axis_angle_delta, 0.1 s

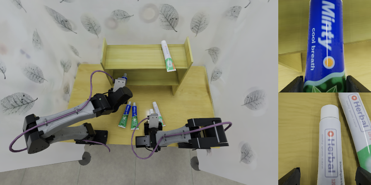R 95 -59 46, 70 5 -71, 7 -100 1, 51. L 236 124 202, 72 -6 -69, -12 -99 -4, 38. Camera -74 -3 896, 40 4 -92, 4 -100 -2

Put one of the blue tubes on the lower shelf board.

right position: 1.6 0.9 -1.9; rotation: 0.77 -0.59 0.24 2.6; gripper: 5.0
left position: 5.9 -2.4 0.2; rotation: -0.62 -0.25 -0.74 4.6; gripper: 0.0
